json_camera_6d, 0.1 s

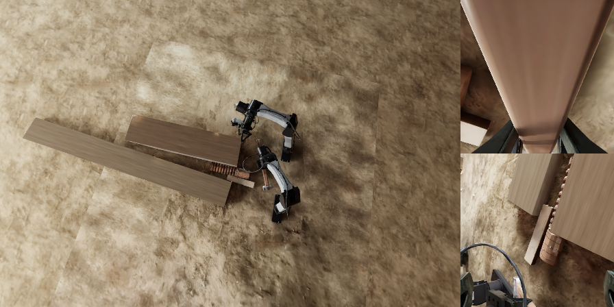R 73 -113 1118, -37 84 41, -14 -48 87, 98. L 242 88 1225, 7 23 97, 97 -22 -1, 29. Camera 1339, 0 -21 -98
{"right": {"position": [0.073, -0.113, 1.118], "rotation": [-0.920, -0.262, -0.292, -0.139, -0.480, 0.866], "gripper": 0.098}, "left": {"position": [0.242, 0.088, 1.225], "rotation": [-0.214, -0.947, 0.239, 0.975, -0.224, -0.014], "gripper": 0.029}}

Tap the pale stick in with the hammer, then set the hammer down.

{"right": {"position": [0.072, -0.113, 1.118], "rotation": [-0.919, -0.261, -0.294, -0.140, -0.481, 0.866], "gripper": 0.098}, "left": {"position": [0.241, 0.083, 1.224], "rotation": [-0.214, -0.953, 0.212, 0.976, -0.220, -0.004], "gripper": 0.000}}
